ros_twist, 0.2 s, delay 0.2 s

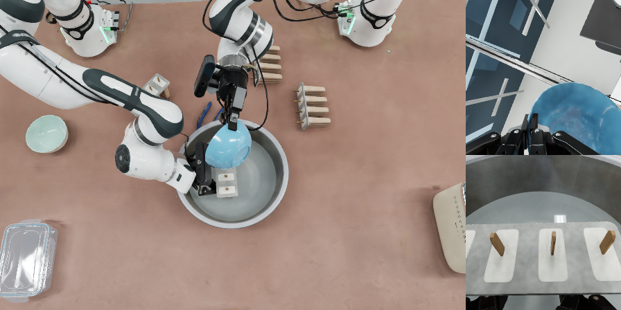R 557 -27 33, -4 66 -75, 100 6 0, 61. L 521 15 342, 95 -3 32, 29 -39 -88, 7. Camera 830 29 1042, -32 -2 -95, 2 100 -3

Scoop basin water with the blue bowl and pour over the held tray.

right_twist: {linear: {x: 0.000, y: 0.000, z: 0.000}, angular: {x: 0.00, y: 0.00, z: 0.00}}
right_gripper: {position: 0.021}
left_twist: {linear: {x: -0.001, y: 0.001, z: 0.004}, angular: {x: -0.01, y: 0.01, z: -0.02}}
left_gripper: {position: 0.000}
